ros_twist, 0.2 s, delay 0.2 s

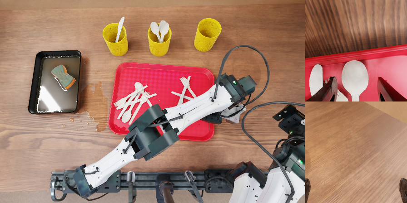R 192 -437 164, 63 -59 -51, -68 -73 -1, 95. L 232 -173 36, -1 2 -100, -97 24 2, 45. Camera 55 30 790, 29 0 -96, -2 -100 -1

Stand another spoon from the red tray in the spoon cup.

right_twist: {linear: {x: 0.000, y: 0.000, z: 0.000}, angular: {x: 0.00, y: 0.00, z: 0.00}}
right_gripper: {position: 0.095}
left_twist: {linear: {x: 0.000, y: -0.004, z: -0.034}, angular: {x: -0.01, y: -0.01, z: 0.00}}
left_gripper: {position: 0.045}
